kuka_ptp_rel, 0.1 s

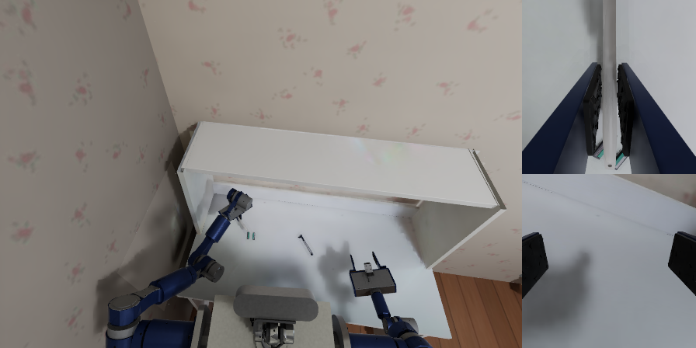R joints -139 69 120 -144 34 33 -14, 385 -406 131, 92 -1 -38, 10 -96 27, 86. L joints -133 -116 106 -53 12 90 -66, 583 166 58, 20 -2 -98, 61 -78 13, 10. Camera -78 27 1240, 63 3 -78, 6 -100 1

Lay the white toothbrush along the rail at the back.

L: PTP_REL {A1 0.01, A2 0.00, A3 -0.95, A4 0.16, A5 1.17, A6 -2.16, A7 -4.57}
L: GRIP(0.0)
